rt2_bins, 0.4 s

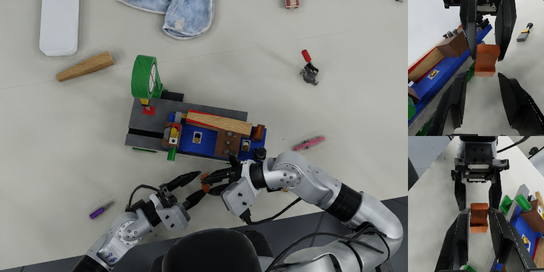R 194 -27 89, 9 84 -53, 81 25 53, 18. L 209 -12 62, 36 -93 -11, -81 -26 -52, 34. Camera 81 8 926, 25 -5 -97, -21 -98 0

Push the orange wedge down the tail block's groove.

0 128 128 128 128 128 128 255 125 136 129 128 128 128 147
